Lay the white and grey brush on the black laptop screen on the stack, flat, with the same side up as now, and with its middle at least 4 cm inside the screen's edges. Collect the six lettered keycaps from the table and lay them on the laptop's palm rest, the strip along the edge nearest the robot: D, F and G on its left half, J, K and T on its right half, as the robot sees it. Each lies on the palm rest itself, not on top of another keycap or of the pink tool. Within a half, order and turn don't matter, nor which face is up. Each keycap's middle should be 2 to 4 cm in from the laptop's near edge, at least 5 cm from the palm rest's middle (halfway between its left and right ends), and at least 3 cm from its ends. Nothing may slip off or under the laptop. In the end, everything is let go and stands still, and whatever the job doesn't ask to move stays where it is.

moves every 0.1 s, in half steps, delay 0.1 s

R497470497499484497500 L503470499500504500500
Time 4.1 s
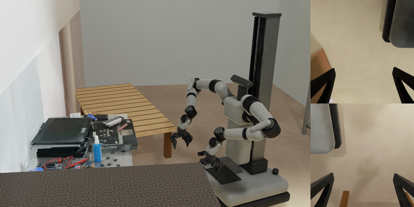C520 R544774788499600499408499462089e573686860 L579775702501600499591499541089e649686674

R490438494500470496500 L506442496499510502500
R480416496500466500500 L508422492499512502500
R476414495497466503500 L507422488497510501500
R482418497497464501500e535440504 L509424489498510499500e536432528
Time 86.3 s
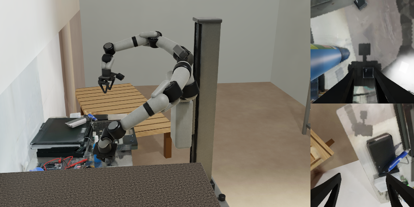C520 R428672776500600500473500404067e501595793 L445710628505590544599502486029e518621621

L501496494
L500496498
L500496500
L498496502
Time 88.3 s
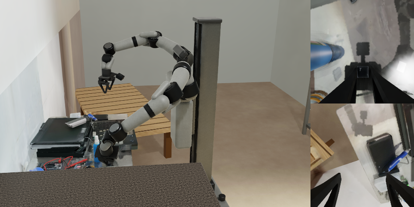C520 R428672776500600500473500404067e501595793 L447712626506590543599500487020e519622621

L498490502500498502495
L498480500
L500464502
L503450496
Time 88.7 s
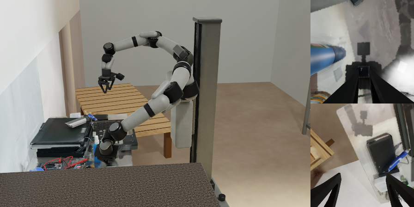C520 R428672776500600500473500404067e501595793 L447711627505590543599501486016e519621621

L501442496502498500507
L500442498
L500464498
L498482500
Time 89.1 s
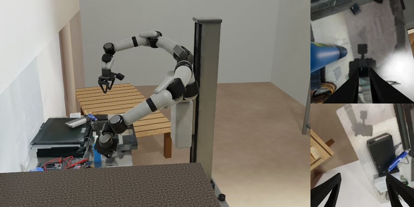C520 R428672776500600500473500404067e501595793 L447702626506590543599500486016e522617621

L500494500
L500494500
L500496500
L500496500
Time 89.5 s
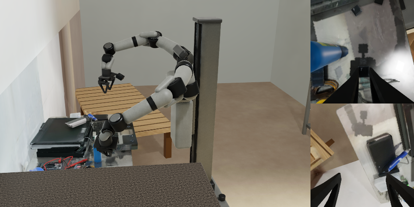C520 R428672776500600500473500404067e501595793 L447701626505590543599501486016e522617621

hold
L500496500
hold
hold
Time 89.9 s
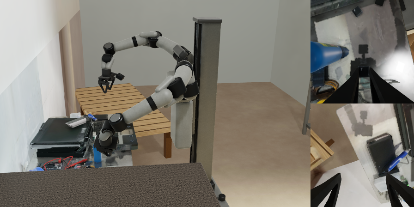C520 R428672776500600500473500404067e501595793 L447700626505590544599501487016e523616621

L520496515
L536492532
L541486547
L535480552
L531482549498498502500
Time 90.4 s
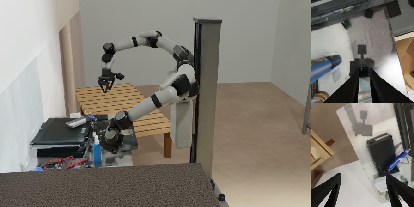C520 R428672776500600500473500404067e501595793 L454700634507590544599499487016e529613622

L526486553
L523486558
L524488568499498504500
L512490540
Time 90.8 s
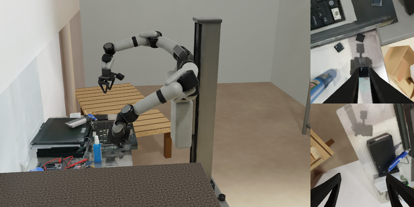C520 R428672776500600500473500404067e501595793 L461699646506590544599499488016e536609623

L508490542
L506492556
L512492581500500500500
L503492549
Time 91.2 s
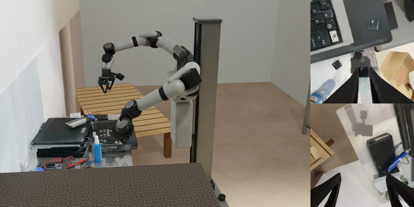C520 R428672776500600500473500404067e501595793 L463698656505590544600499490016e538607624

L498492550
L499494561500498502500
L503494583
L500496555
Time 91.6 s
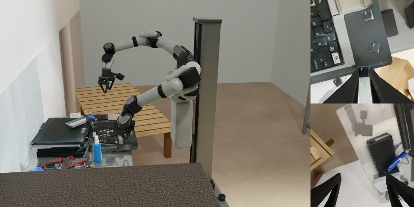C520 R428672776500600500473500404067e501595793 L464697667504590544600500492016e537606625

L496496550500500502500
L495498562
L497496585500500500500
L495496558e472506500
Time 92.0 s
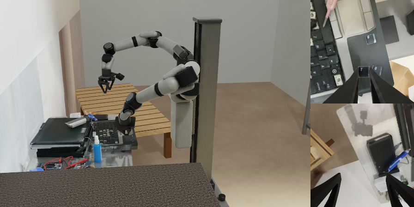C520 R428672776500600500473500404067e501595793 L464697678504590544600499493016e534605625

L490492553e472506500
L491496561500498502500
L496502578
L495496562
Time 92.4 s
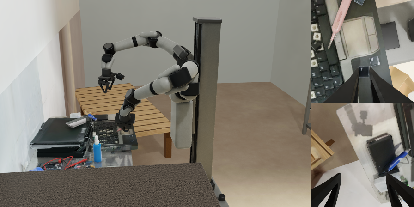C520 R428672776500600500473500404067e501595793 L463697689503590543600499495016e527606626

L491496557
L492498564500498502500
L491496584
L497496560
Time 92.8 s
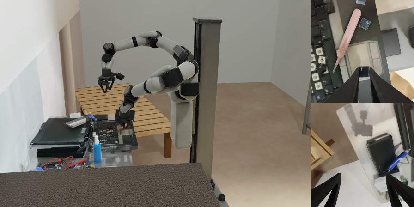C520 R428672776500600500473500404067e501595793 L461697701502590543600500496016e519607629

L497498556
L494498566500498500500
L493496586
L497498558e455520517
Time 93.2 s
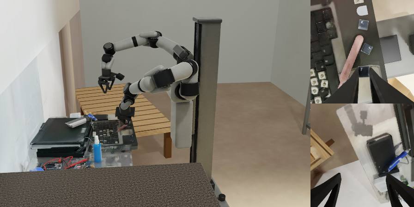C520 R428672776500600500473500404067e501595793 L461697713502590543600499496016e509609633

L496502554e457524518
L495504562
L500502581502500502500
L501500559
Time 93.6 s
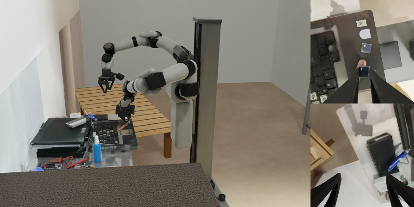C520 R428672776500600500473500404067e501595793 L460698724502590543600499497016e500614638

L499504544
L496506540
L496506542
L502504537
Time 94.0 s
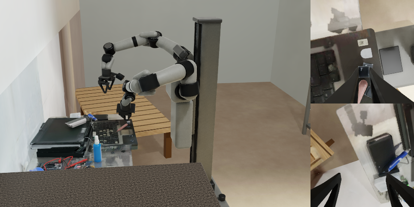C520 R428672776500600500473500404067e501595793 L460700733501590543600500497016e494617643

L498502528
L495498517
L496500514
L496504512
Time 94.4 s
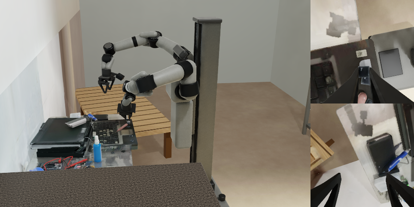C520 R428672776500600500473500404067e501595793 L461701736502590543600500497016e491619646

L498506512
L498506510
L498508510
L499510508
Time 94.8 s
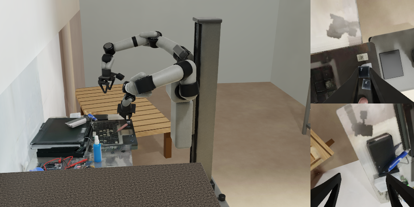C520 R428672776500600500473500404067e501595793 L460702738501590544600500497016e489620646

L501506506
L500504502
hold
hold
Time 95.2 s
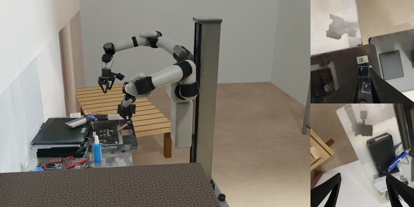C520 R428672776500600500473500404067e501595793 L461704739502590544600500497016e489621647

hold
hold
hold
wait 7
L500496500500500500514
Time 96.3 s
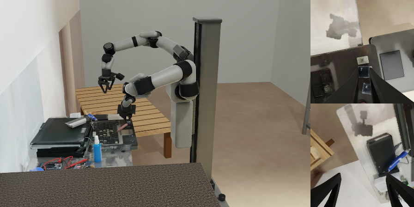C520 R428672776500600500473500404067e501595793 L460704739501590544600500497016e489622647

L500496500500500500508
hold
hold
hold
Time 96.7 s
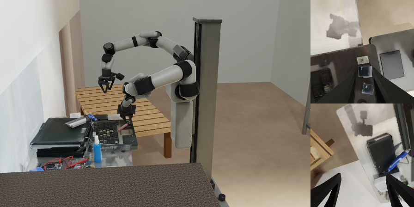C520 R428672776500600500473500404067e501595793 L460704739501590544600500497025e489621647

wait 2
L499486494
L498474486
L494470459502496498500
L487470437506492501500
L485480451504492501500
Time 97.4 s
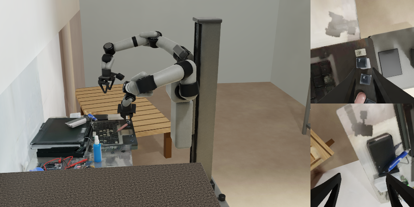C520 R428672776500600500473500404067e501595793 L461701734502590545600499498024e492619644

L490488448504492501500
L495492441506490499500
L490492418508486499500
L490494446504490501500
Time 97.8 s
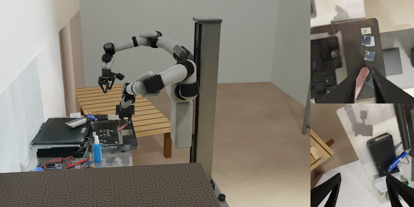C520 R428672776500600500473500404067e502595793 L459699723498588548600500504024e500616636

L495494451504490501506
L496492445508490501506
L492494420510484500500
L492496444506488501500
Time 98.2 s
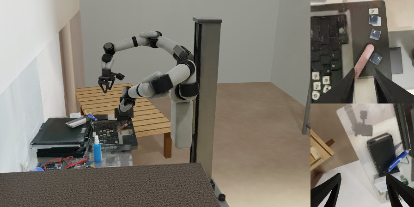C520 R428672776500600500473500404067e502595793 L457698712494585552599500511029e510615629

L496496449506490501500
L497496443508488501500
L494498420508482499500
L496500447506488499500e541504480
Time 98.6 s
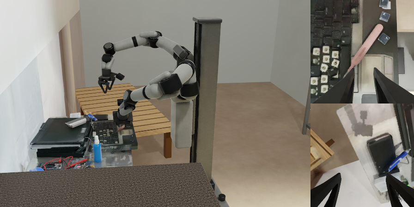C520 R428672776500600500473500404067e502595793 L455697701488583555598501520029e519613625

L496498449506490501500e539504482
L493494440510488502500
L490492422510484502500
L490494444506488503500
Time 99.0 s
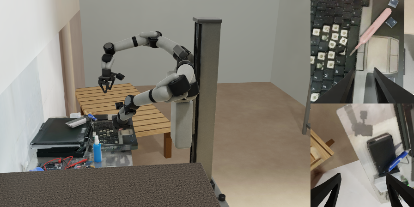C520 R428672776500600500473500404067e502595793 L454698690484580558596500528029e528614621

L491494450506490503500
L493494442508488503500
L490496420508484501500
L492496444504488501500
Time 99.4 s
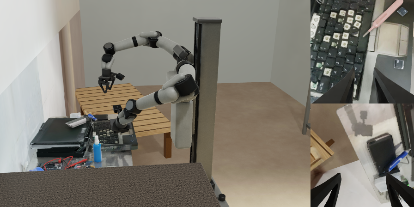C520 R428672776500600500473500404067e502595793 L452697678477577560593500536029e534613620

L493496450506490501500
L489492442508490503500
L485496423508486503500
L486504431506488503500
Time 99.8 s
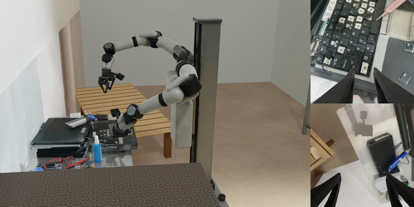C520 R428672776500600500473500404067e502595793 L450697666472575560591500542029e538613620

L490512448506492503500
L495508469506494501500
L495516479
L494520485
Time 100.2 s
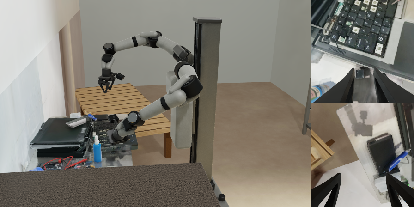C520 R428672776500600500473500404067e502595793 L449700657467573560588500547029e539614619

L494526483
L497516495
L494512499
L494510499
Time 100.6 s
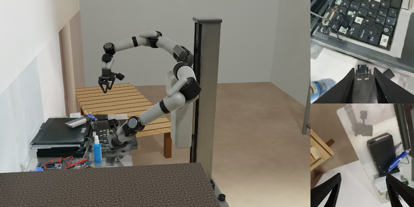C520 R428672776500600500473500404067e502595793 L449705654468572561588499548029e537616618

L494510499
L494508499
L494506499
L494506499
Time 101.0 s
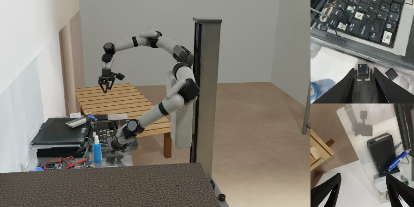C520 R428672776500600500473500404067e502595793 L449708654468572561588499548029e536618618

L494504499
L494504499
L494498499
L494496501
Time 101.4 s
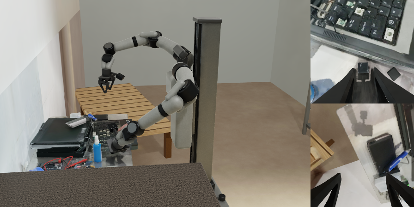C520 R428672776500600500473500404067e502595793 L449710654468572561588499548029e535619618

L494494501
L494492501
L494492501
L494492501
L496494501
hold
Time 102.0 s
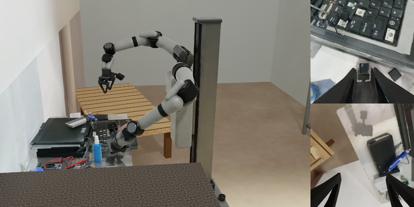C520 R428672776500600500473500404067e502595793 L448710654467572561588499548029e535619618

hold
L497500506
L497504510500504500500
L498506510
L501506504
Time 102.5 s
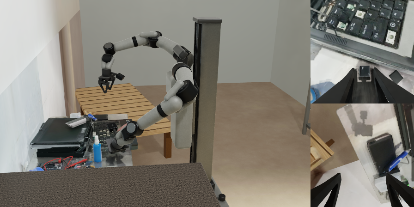C520 R428672776500600500473500404067e502595793 L447710655468572561588500547029e534619618

L502504498
L502506498
L502506498
L502504500
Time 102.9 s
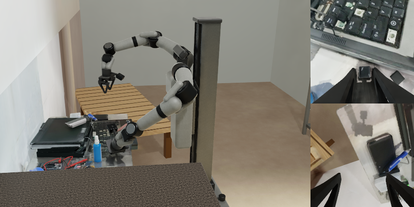C520 R428672776500600500473500404067e502595793 L447711655468572562589500546029e533620617

L500504498500498500492
L500504500500498500492
L502504500500500500486
L502504500500500500491
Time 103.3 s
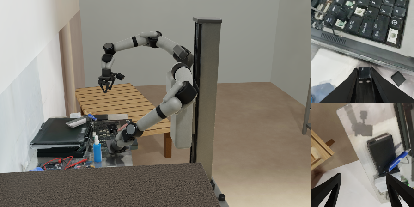C520 R428672776500600500473500404067e502595793 L447712655467572562589500546019e533620617

L502492498500500498495
L502482498
L502464498
L502448500
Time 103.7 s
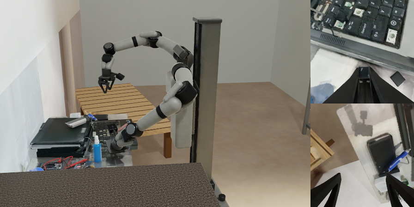C520 R428672776500600500473500404067e502595793 L447711656468572562589500546016e533620617

L501440496500498500507
L501438496
L500460498
L500480498
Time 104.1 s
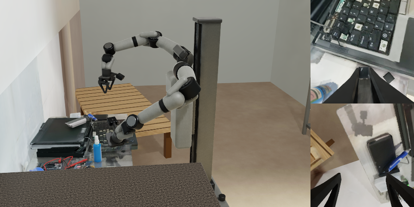C520 R428672776500600500473500404067e502595793 L447702656468572562589501546016e537616618

L502494498
L504496499
L504496499
L504498499
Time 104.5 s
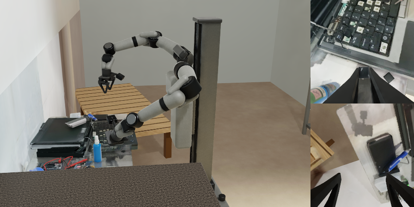C520 R428672776500600500473500404067e502595793 L447700656468572562589501546016e538615619

hold
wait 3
L519490511
L535484520
L550482532500502500500
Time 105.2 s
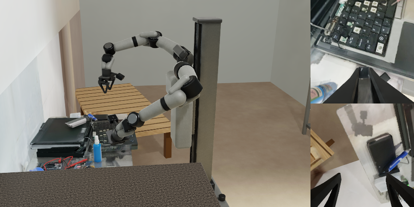C520 R428672776500600500473500404067e502595793 L450699657469572563589499545016e540614619

L549480534
L535486526
L528490531495502503500
L530494543495502503500
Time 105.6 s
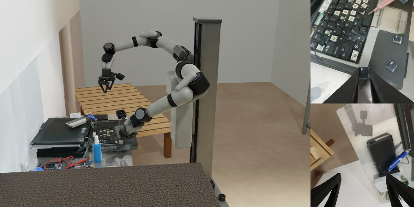C520 R428672776500600500473500404067e502595793 L459697665470571563589498545016e547611620

L529494549
L520498543498502502500
L516504539
L521506548498504502500
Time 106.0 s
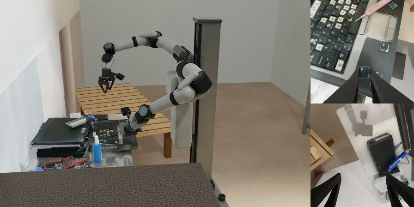C520 R428672776500600500473500404067e502595793 L464696674470571563590499544016e549610621

L510502528
L505508521
L505514517
L509518520
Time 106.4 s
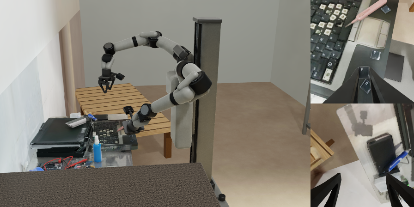C520 R428672776500600500473500404067e502595793 L466697679470572563590500543016e549611621

L506512513
L503512509
L501514504
L502516502
